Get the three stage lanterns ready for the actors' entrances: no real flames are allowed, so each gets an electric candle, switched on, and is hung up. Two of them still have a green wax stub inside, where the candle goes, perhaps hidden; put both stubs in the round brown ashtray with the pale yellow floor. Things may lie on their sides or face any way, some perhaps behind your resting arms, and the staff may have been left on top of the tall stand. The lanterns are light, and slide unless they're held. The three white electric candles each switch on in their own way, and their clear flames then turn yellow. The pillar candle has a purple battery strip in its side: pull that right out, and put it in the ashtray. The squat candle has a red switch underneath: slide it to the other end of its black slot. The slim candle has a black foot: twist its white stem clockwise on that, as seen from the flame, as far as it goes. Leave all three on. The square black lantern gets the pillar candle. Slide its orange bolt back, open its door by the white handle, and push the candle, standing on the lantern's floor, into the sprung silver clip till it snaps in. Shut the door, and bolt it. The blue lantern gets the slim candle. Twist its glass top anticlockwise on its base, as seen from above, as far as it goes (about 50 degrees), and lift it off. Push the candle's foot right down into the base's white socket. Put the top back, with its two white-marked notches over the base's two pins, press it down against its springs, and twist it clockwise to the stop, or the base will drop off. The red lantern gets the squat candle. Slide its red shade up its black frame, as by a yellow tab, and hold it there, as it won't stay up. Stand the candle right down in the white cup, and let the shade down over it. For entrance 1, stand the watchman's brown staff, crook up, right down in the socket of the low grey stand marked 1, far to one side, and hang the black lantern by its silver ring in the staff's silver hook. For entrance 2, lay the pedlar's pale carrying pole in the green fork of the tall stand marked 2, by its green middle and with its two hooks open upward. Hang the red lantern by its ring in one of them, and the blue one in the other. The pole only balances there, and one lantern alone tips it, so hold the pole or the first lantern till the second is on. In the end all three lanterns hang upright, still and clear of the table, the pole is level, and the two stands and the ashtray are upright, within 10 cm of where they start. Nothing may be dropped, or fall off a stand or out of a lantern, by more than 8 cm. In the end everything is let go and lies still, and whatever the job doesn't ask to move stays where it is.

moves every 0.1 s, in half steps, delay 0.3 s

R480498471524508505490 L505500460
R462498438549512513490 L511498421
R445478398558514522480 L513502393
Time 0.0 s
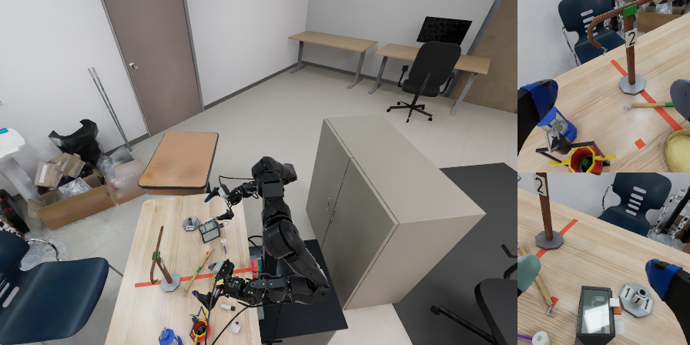C541 R442720431413523457453480586099e539690465 L448711348406519530533519592100e551700338

R436478388565518523485 L514504397e501456436
R434474378565516525478 L507504436e501460446
R432478378567514525485 L503506476
R434488378569514524477
R434490380573514524484
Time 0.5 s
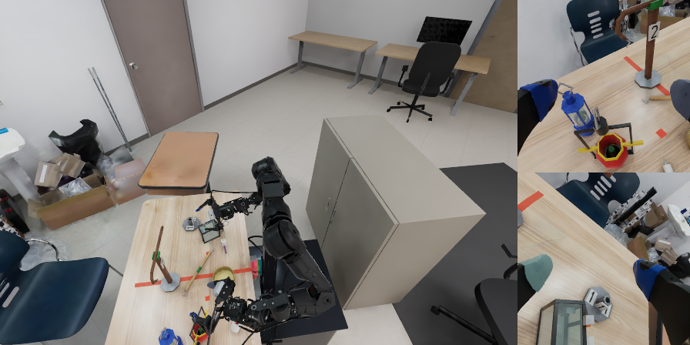C541 R431720416405528486471433568073e527704452 L450711329406518530533519592100e551695328

R435494384574514522478e378496401 Le501480480
R434494388574514522486e352470413 Le501476476
R443490430548506517491
R452488469523498511500
R474494496507500505500
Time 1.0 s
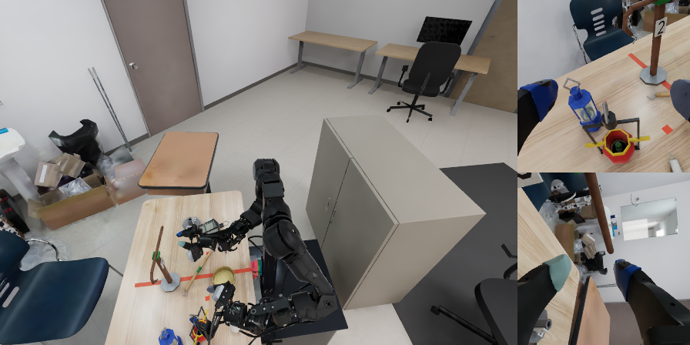C541 R415718390401508515494401515038e502712427 L451711328406518529533519592100e552692324

R492498499
R499498496
hold
hold
R500496498
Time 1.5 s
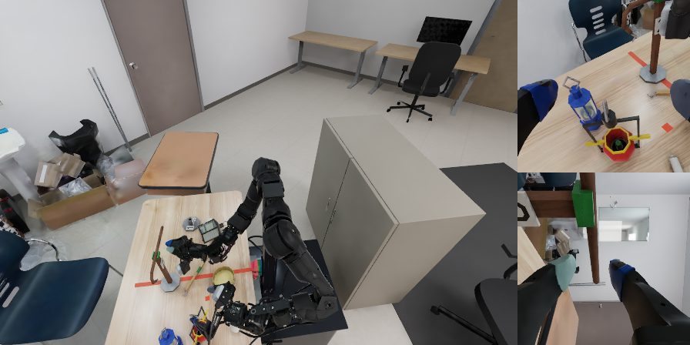C541 R407717383401499516501400500033e489707420 L451711328406519529533519592100e552690323

hold
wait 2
R477498503
R455498504
R445496507500498500500
R449496503
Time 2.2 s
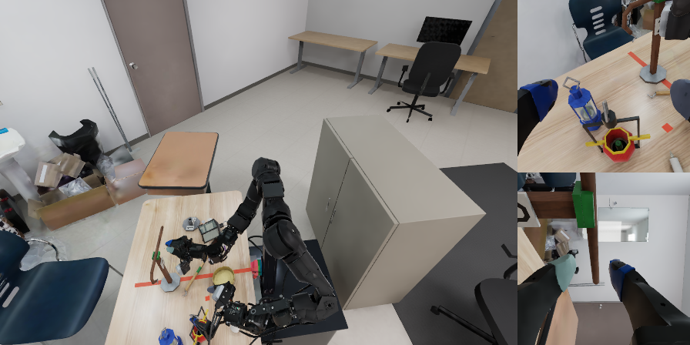C541 R407717383401499516501400500033e488707420 L451711328406519529533519592100e552690323

R471498504500498500467
R490496501502498502467
R500500498500498500481
R500502498500500500490e491496505
R500502500500500500490e491496505
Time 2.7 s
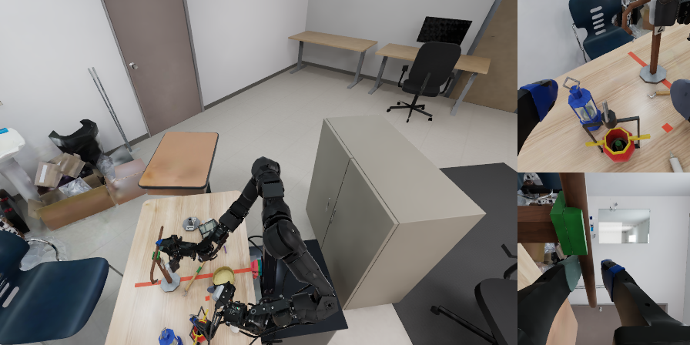C541 R397716385401499516501400500019e481703419 L451711328406519529533519592100e552690323

R500496498502498502490
R500500500
hold
hold
hold
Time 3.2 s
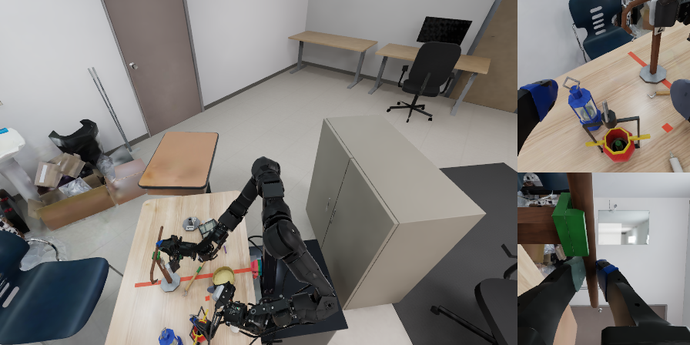C541 R397716385401499515501400500011e480703420 L451711328406519529533519592100e552690323

hold
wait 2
R502482502
R501466504498500500490
R516470532478498497490
R530486563463498493490
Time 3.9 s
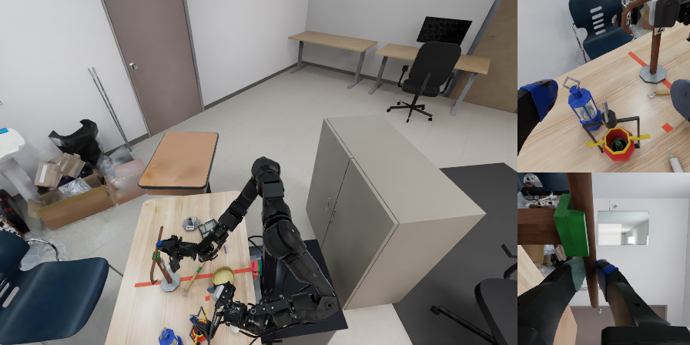C541 R397716384401499514501400499011e480703421 L451711328406519529533519592100e552690323

R540510604445498488490e545524615
R546518621431496487490e561514629
R536522632427496488490
R528528633423496487490
R516540635425498488490
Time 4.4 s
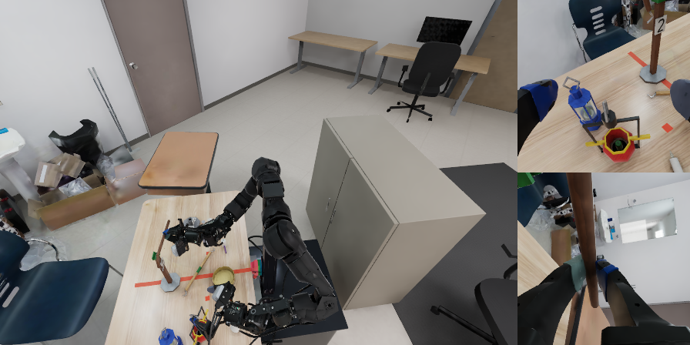C541 R402714398401510511494405530011e486706437 L451711328406519529533519592100e552690323

R508546636427498488490
R499556637427500486490
R493564640429500486490e542482530
R490574636433500485490e517494510
R488578634436502483490
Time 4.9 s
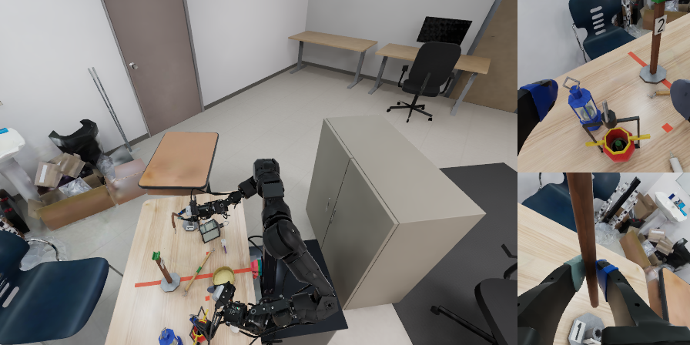C541 R407724428403524491480451585011e501702463 L451711328406519529533519592100e552690323

R492566588463502489490
R492544547488504498490
R495518509
R500510498
hold
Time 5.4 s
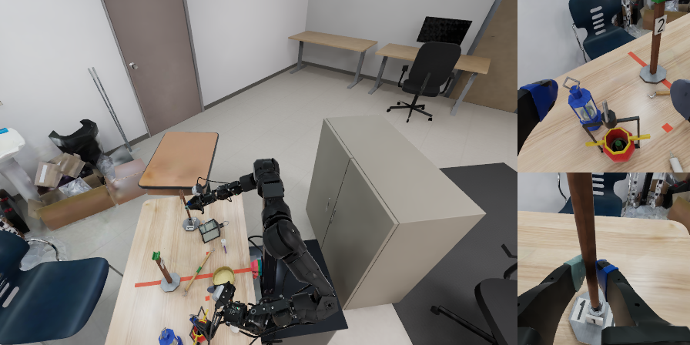C541 R406740454407528477476499597011e503700466 L451711328406519529533519592100e552690323

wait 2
R501504496
R501506494500500498490
R501512496
R498512498
R498514500
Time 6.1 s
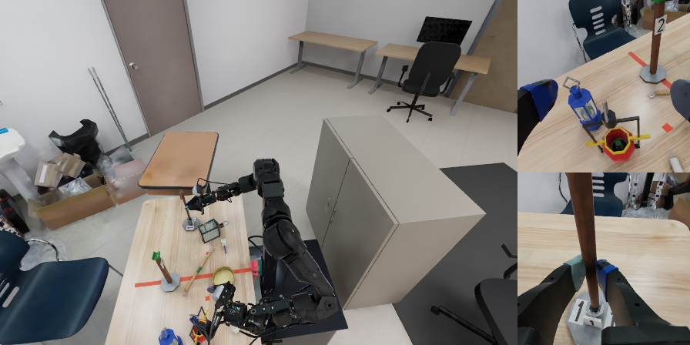C541 R405742454406526477476500597011e501701465 L451711328406519529533519592100e552690323

R500516500
R500516500
R500518500
R500510500
R500506498
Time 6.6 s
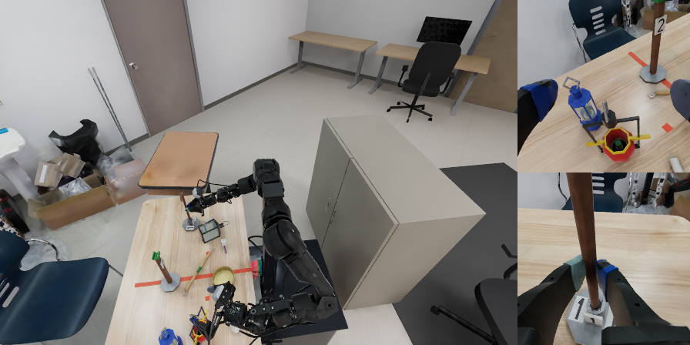C541 R405745454406527477476500597011e500702463 L451711328406519529533519592100e552690323

hold
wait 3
R500516498
R500530498
R502532500
R500528500
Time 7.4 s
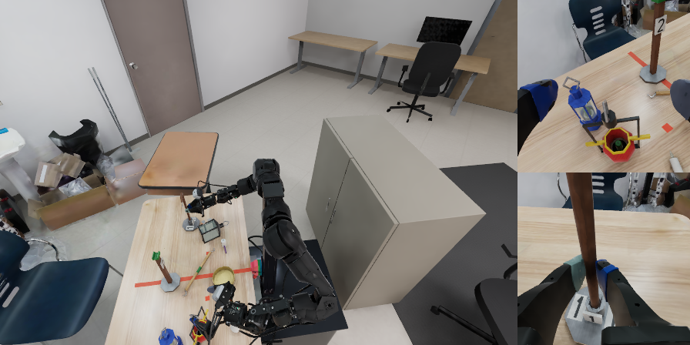C541 R405747454406527477476500597011e499702462 L451711328406519529533519592100e552690323

R500520500
R500514500
R502506500500500500524
R502502500500500500524
R502502500500500500519
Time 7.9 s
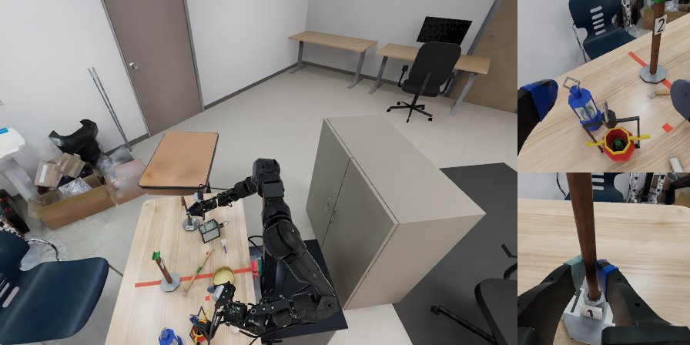C541 R405753454406527477476500597011e495703459 L451711328406519529533519592100e552690323

hold
hold
hold
hold
hold
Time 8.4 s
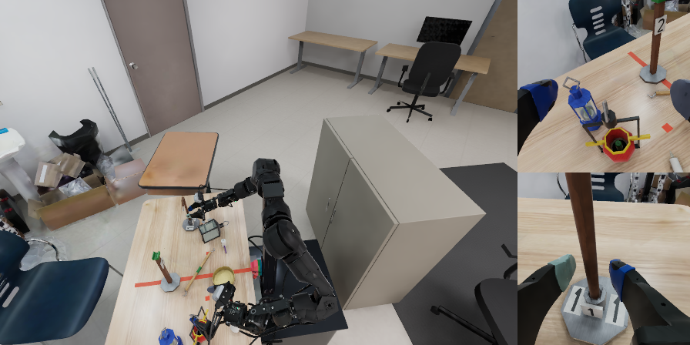C541 R405754454406527477476500597034e495703459 L451711328406519529533519592100e552690323

R532490504
R563482509502498498500
R568472477514486486500
R553460441523476477500
R543448393530460470500
R548456373536452460500
R550480368538448457500
R550500370538448455500
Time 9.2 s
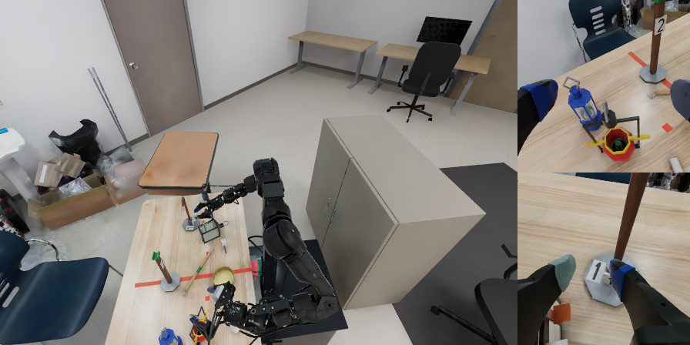C541 R417750447415543471465493593034e507699467 L451711328406519529533519592100e552690323

R543522375538446455500
R539538378538448455500
R535564390538452455500
R530582399536454455500
R514568439522472471500
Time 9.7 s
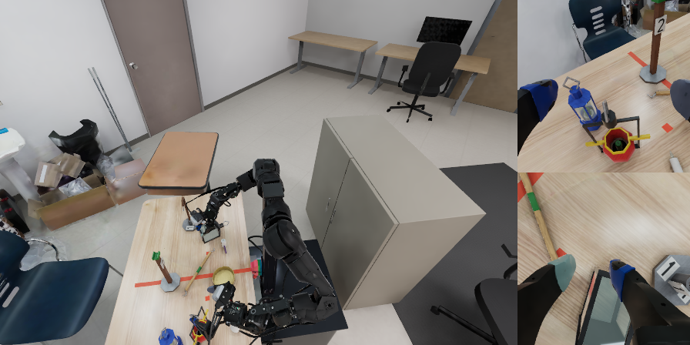C541 R431752417459584465424489564034e497698466 L451711328406519529533519592100e552690323

R500544472509490491500
R495524503
R500508502
R499498496
hold
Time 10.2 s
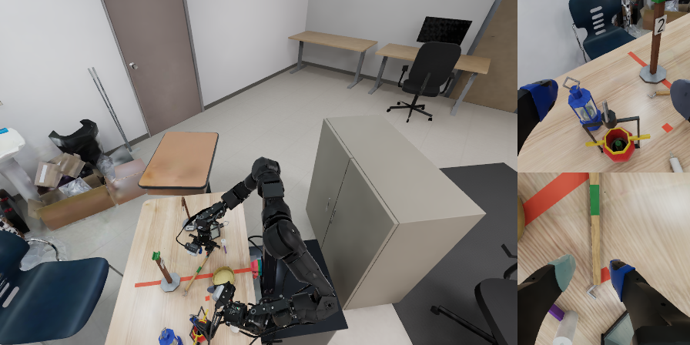C541 R436767401489597477409500541034e482703447 L451711328406519529533519592100e552690323

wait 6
R495522493
R491542489
R495552491
R497550495
R498530500503502496466
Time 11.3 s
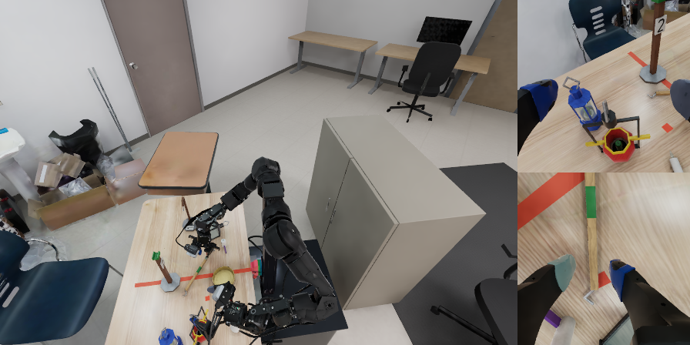C541 R435769399488596476409499541034e481703445 L451711328406519529533519592100e552690323

R501510504503500496466
R497500504500500500480
R499500504500500500491
R500502502500500500491
R502502502500500500491
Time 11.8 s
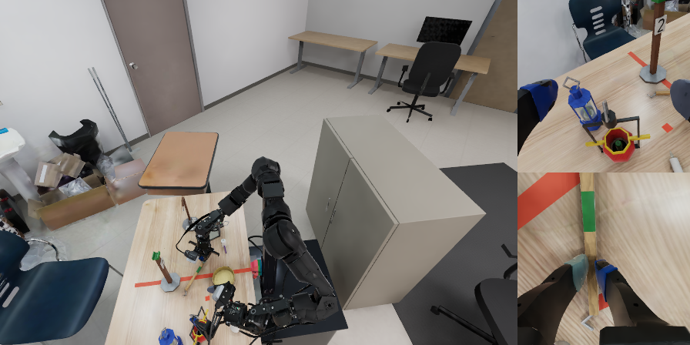C541 R434777398490597477409500541009e479703440 L451711328406519529533519592100e552690323

hold
R500480502
R498460500502500502491
R482420485502500531491
R471392476503498553491
R469372463503494565491
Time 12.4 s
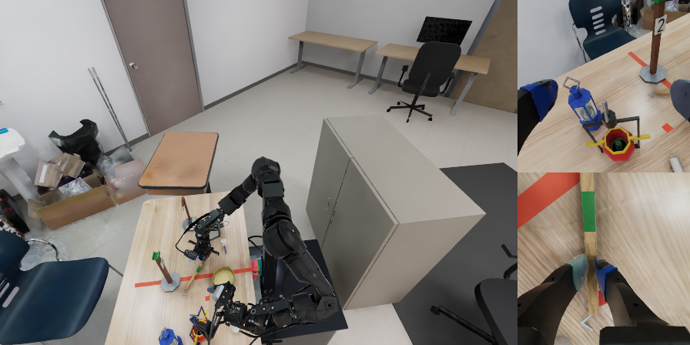C541 R434774398490597478409499540009e479703441 L451711328406519529533519592100e552690323

R467366463504492571491
R469366461506488574491
R466368465508486574492
R462372467512484574492
R454372469514484577492
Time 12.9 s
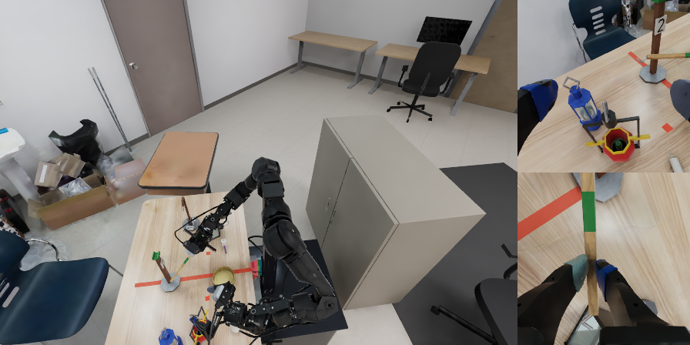C541 R425749394449584482418458538009e483703448 L451711328406519529533519592100e552690323

R447386473516480575492
R441400476520476575492
R421434487527474570492
R404466497532472563492
R430504509521486537492
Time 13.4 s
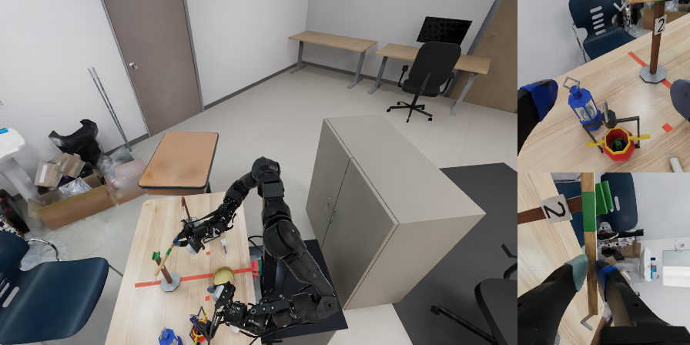C541 R413715385407529477466408518009e479700449 L451711328406519529533519592100e552690323

R468528512509498511492e506510489
R496524501e513516492
R502510498
hold
hold
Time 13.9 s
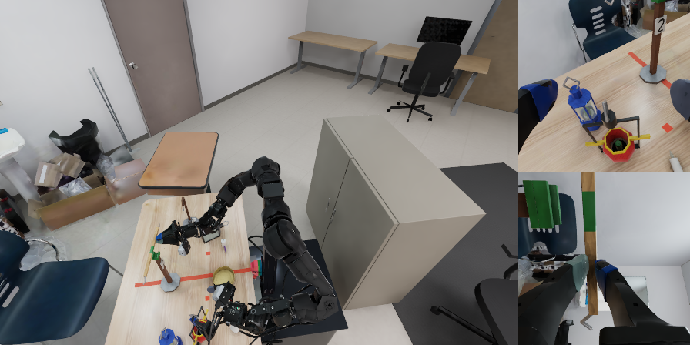C541 R398710384406500465500400500009e474697449 L451711328406519529533519592100e552690323

hold
R504510499500500502492
R508520497499498504492
R508528497
R506530497
R505526497
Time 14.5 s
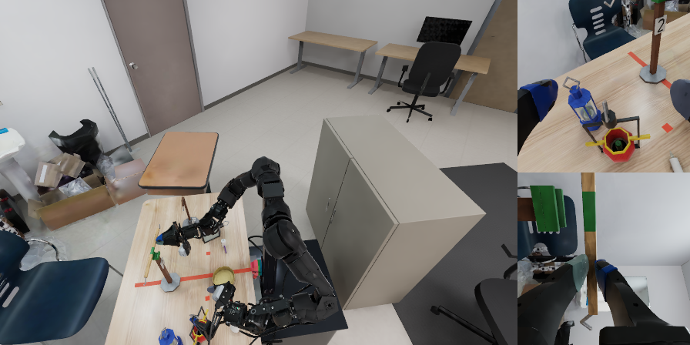C541 R398711384406499465501400501009e475698448 L451711328406519529533519592100e552690323

R503524496
R502516498
R502512498
R504512501e508508497
R504512501e508508497
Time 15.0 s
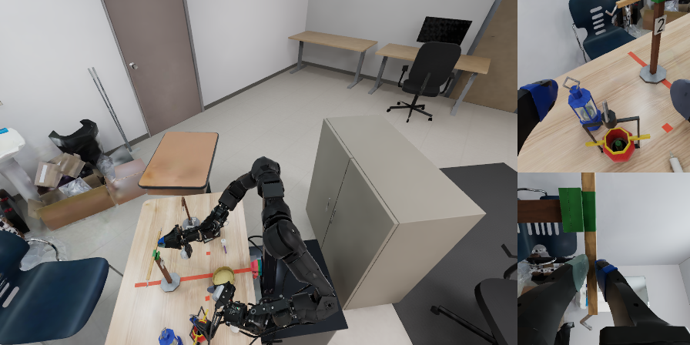C541 R399715384407496465503400502009e476699446 L451711328406519529533519592100e552690323

R502512502
R500506502
hold
hold
hold
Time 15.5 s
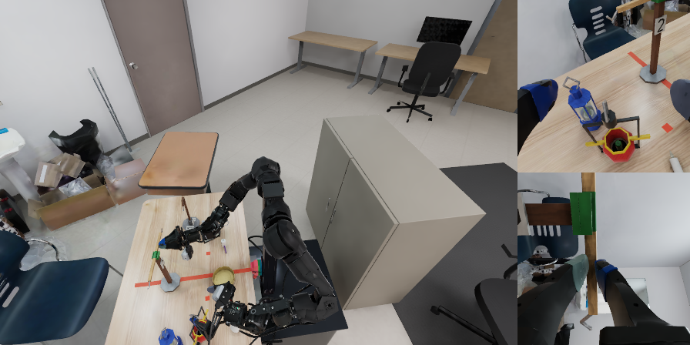C541 R399717383407498464502400501009e477700446 L451711328406519529533519592100e552690323

R500500500500500500525
R500500500500500500525
R500500500500500502520
hold
R513500506
R527498510
R544500516498500500500
